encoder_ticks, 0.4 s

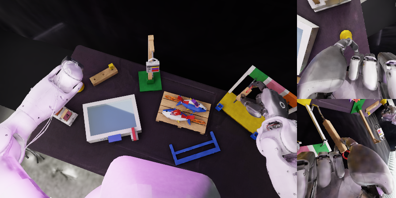R joints 54 -63 45 104 -85 5 -29, 558 -226 281, 43 50 -75, -86 48 -17, 17, tips -47 -81 193, -46 -107 194, -27 -77 97, -7 -80 91, 11 -88 81. L joints 64 -62 21 78 -125 39 -15, 495 487 103, -16 46 -87, 94 33 0, 16, tips -46 82 191, -46 108 192, -27 77 97, -6 80 92, 12 87 83. Camera 179 28 1032, 32 10 -94, 28 -96 0
2664,1334,2563,3228,1082,2103,1715,17,-47,-81,193,-46,-107,194,-27,-77,97,-7,-80,91,11,-88,81,2776,1341,2283,2931,625,2494,1874,16,-46,82,191,-46,108,192,-27,77,97,-6,80,92,12,87,83

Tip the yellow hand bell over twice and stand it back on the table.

2664,1334,2563,3228,1082,2103,1715,0,-48,-80,194,-45,-107,194,-27,-77,97,-7,-80,91,11,-88,81,2772,1347,2280,2921,623,2486,1871,0,-46,82,191,-46,108,192,-27,77,97,-6,80,92,12,87,83
